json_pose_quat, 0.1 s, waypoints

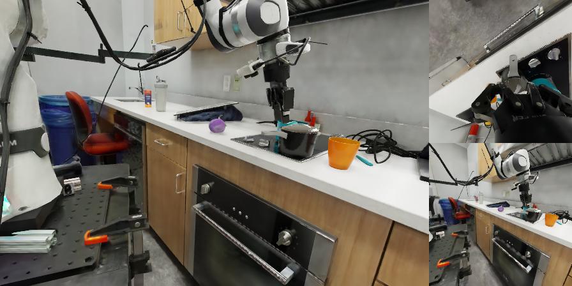R 637 40 115, 24 -7 -97, 24 97 -1, 50. Camera 209 -476 201, 37 89 -26, 93 -36 6
{"arm": {"position": [0.637, 0.040, 0.115], "rotation": [0.127, 0.120, 0.984, -0.021], "gripper": 0.050}}

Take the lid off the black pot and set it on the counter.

{"arm": {"position": [0.684, 0.042, 0.137], "rotation": [0.043, 0.253, 0.966, -0.010]}}
